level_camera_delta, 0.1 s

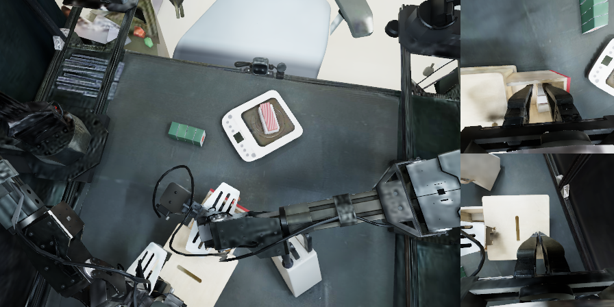R -122 624 -94, 41 88 -23, -51 1 -86, 0. L -44 686 62, -16 96 24, 49 -13 86, 16. Camera 745, 0 96 30, 100 0 0

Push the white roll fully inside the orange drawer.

R500504500501500501500 L505502500500501499499
